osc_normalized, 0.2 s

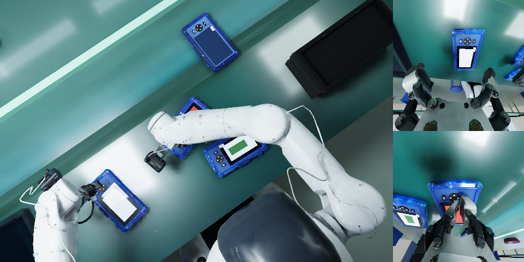R 447 6 44, -1 0 -100, 96 28 0, 0. L 432 347 163, -1 0 -100, 21 -98 0, 120. Camera 262 29 1445, 11 -8 -99, -57 -82 0

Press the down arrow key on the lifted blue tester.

[-0.013, 0.003, -0.026, 0.000, 0.000, 0.000, 1.00, 0.003, 0.005, 0.003, 0.007, -0.001, -0.001, -0.99]
